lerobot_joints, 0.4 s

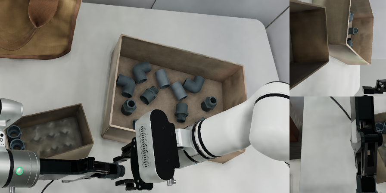R joints 43 112 -107 -101 -128 -99 150, 268 -9 141, 1 38 -93, 100 -1 1, 37. L joints -17 -121 72 66 104 95 -169, 268 26 147, 0 -92 -40, 0 -40 92, 24. Camera 127 190 855, 35 -32 -88, -13 -95 29
{"right_j1.pos": 43.1, "right_j2.pos": 112.0, "right_j3.pos": -107.5, "right_j4.pos": -100.7, "right_j5.pos": -128.0, "right_j6.pos": -98.7, "right_j7.pos": 149.6, "right_grip.pos": 60, "left_j1.pos": -17.5, "left_j2.pos": -121.3, "left_j3.pos": 71.8, "left_j4.pos": 65.6, "left_j5.pos": 103.5, "left_j6.pos": 95.3, "left_j7.pos": -169.1, "left_grip.pos": 39}

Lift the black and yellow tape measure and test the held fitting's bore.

{"right_j1.pos": 39.4, "right_j2.pos": 98.8, "right_j3.pos": -104.4, "right_j4.pos": -103.4, "right_j5.pos": -117.9, "right_j6.pos": -99.3, "right_j7.pos": 129.3, "right_grip.pos": 84, "left_j1.pos": -16.8, "left_j2.pos": -119.0, "left_j3.pos": 76.0, "left_j4.pos": 65.3, "left_j5.pos": 99.7, "left_j6.pos": 92.6, "left_j7.pos": -169.4, "left_grip.pos": 0}
